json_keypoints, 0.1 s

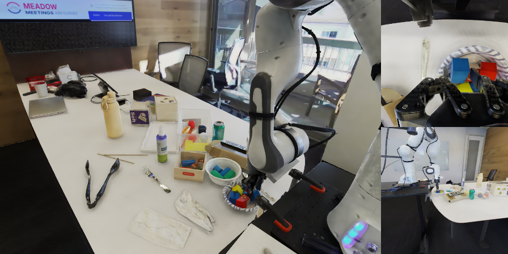R 316 -53 59, -1 -9 -100, 3 100 -9, 46. Camera 12 542 648, 67 -58 -46, -65 -76 2
{"arm": {"points": [316.9, -42.2, 178.7, 315.0, -85.7, 62.1, 316.7, -19.9, 56.3]}}

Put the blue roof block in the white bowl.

{"arm": {"points": [316.5, -40.3, 169.5, 317.0, -83.8, 52.9, 318.9, -18.3, 47.1]}}
